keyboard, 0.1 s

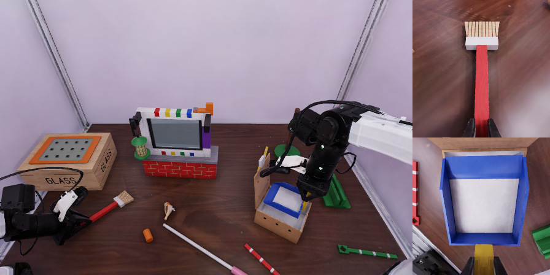R 256 511 380, -3 100 2, 52 0 86, 20. L -370 639 384, 51 69 51, 74 -6 -67, 13. Camera 663, -1 64 77, 100 1 0

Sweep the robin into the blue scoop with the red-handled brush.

R> x20 L> r3 w1 x13
